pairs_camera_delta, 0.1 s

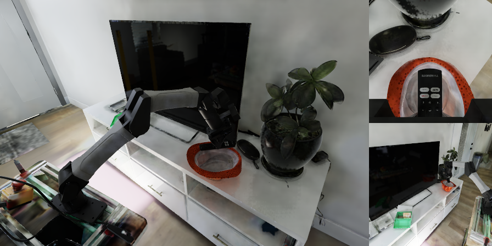R 143 92 842, 53 73 44, -2 53 -85, 34. Camera 711, -7 -83 -55

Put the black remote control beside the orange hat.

position x=-33 y=-19 z=+18 rotation rx=+0.4 ry=+0.4 rz=-0.4 grip=-34
